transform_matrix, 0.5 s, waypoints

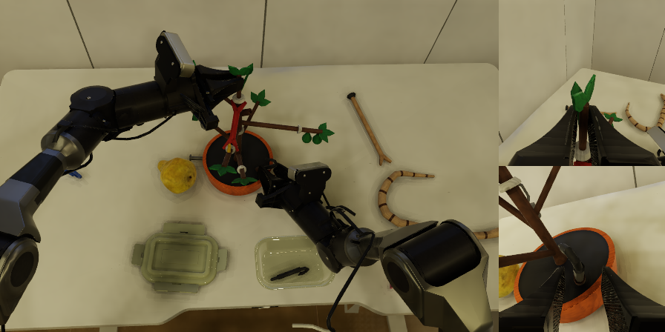R 446 -60 63, 82 51 -28, 40 -84 -37, 32. L 487 13 283, 44 -88 -17, -89 -45 2, 9. Camera -2 0 855, 50 -2 -86, 1 -100 3
right matrix: 0.418 0.397 0.817 0.446 -0.190 -0.841 0.506 -0.060 0.888 -0.367 -0.277 0.063; gripper: 0.032
left matrix: 0.091 -0.892 0.443 0.487 -0.144 -0.452 -0.880 0.013 0.985 0.016 -0.170 0.283; gripper: 0.009

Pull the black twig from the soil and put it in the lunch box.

right matrix: 0.401 0.406 0.821 0.450 -0.192 -0.839 0.509 -0.057 0.896 -0.362 -0.259 0.065; gripper: 0.026
left matrix: 0.092 -0.892 0.443 0.486 -0.144 -0.452 -0.880 0.013 0.985 0.017 -0.170 0.283; gripper: 0.003
